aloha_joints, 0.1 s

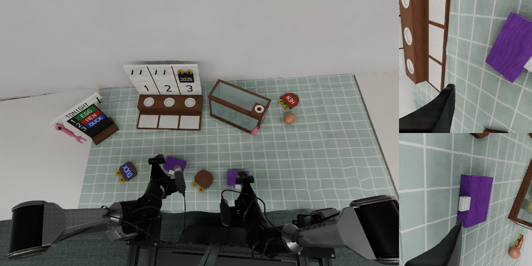R joints 103 89 -32 -61 58 46, 122 -73 99, 71 11 -70, 69 10 72, 100. L joints -71 66 -14 60 52 -33, 183 211 91, 68 7 -73, -73 -10 -68, 100. Camera 0 0 850, 39 10 -91, 2 -100 -9
[-1.233, 1.160, -0.246, 1.054, 0.906, -0.578, 1.00, 1.798, 1.547, -0.551, -1.061, 1.011, 0.807, 1.00]

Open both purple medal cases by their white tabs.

[-1.226, 1.187, -0.239, 1.089, 0.900, -0.611, 1.00, 1.806, 1.641, -0.547, -1.185, 1.003, 0.915, 1.00]
